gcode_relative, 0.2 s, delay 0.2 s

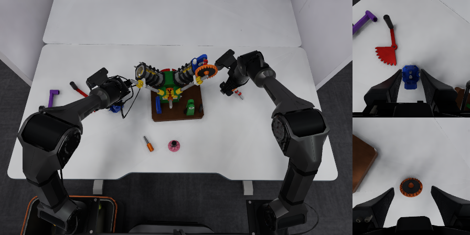R 476 -233 76, 28 -6 -96, 63 -75 23, 93. L 411 243 61, 34 33 -88, 70 -72 0, 45. Camera -1 3 849, 39 -1 -92, 1 -100 2

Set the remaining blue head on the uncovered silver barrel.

T1 G91 G1 X0.0 Y0.0 Z0.0 A-0.1 B0.2 C-0.2 S93.5
T2 G91 G1 X0.0 Y0.0 Z0.0 A0.0 B0.0 C0.0 S44.2
